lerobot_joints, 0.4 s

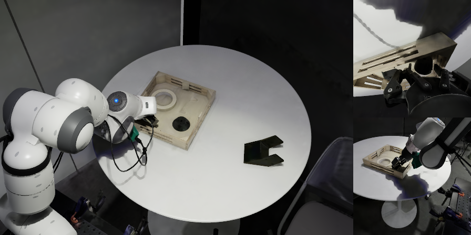R joints -4 15 10 -142 4 190 15, 608 58 37, 55 8 -83, 18 96 21, 72. Camera -121 -517 1220, 52 31 -80, 52 -86 0
{"j1.pos": -3.9, "j2.pos": 15.1, "j3.pos": 9.7, "j4.pos": -141.7, "j5.pos": 4.2, "j6.pos": 190.5, "j7.pos": 14.8, "grip.pos": 86}

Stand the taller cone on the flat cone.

{"j1.pos": -2.9, "j2.pos": 17.1, "j3.pos": 8.5, "j4.pos": -140.1, "j5.pos": 2.7, "j6.pos": 190.8, "j7.pos": 16.2, "grip.pos": 87}
